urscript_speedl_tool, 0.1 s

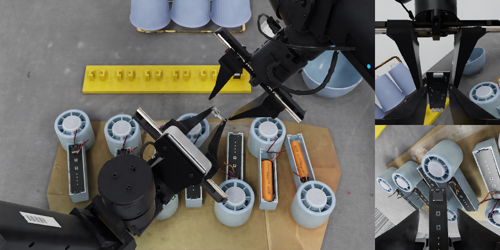R 55 553 403, -59 81 -6, 70 47 -54, 39. L 35 543 368, 61 -1 79, 70 48 -53, 20. Camera 700, 0 83 55, 100 0 0

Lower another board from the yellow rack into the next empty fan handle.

speedl(in_tool([0.000, 0.001, 0.034, 0.00, 0.00, -0.07]), a=5) # right
rq_move(143) # right
speedl(in_tool([0.000, 0.000, 0.000, 0.00, 0.00, 0.00]), a=5) # left
rq_move(232) # left
